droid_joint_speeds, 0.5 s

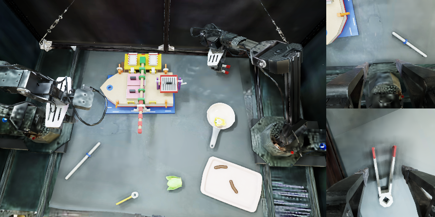R joints -52 37 -8 -16 87 150, 348 -265 24, -16 -50 -85, -96 28 1, 54. L joints -1 -37 33 1 84 -1, 9 276 236, 0 -17 -99, -100 0 0, 45. Camera -208 -18 899, 35 2 -94, 6 -100 0

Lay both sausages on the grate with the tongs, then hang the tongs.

[-0.01, 0.00, 0.05, -0.01, -0.05, 0.01, 0.13, 0.00, 0.00, 0.00, 0.00, 0.00, 0.00, 0.28]
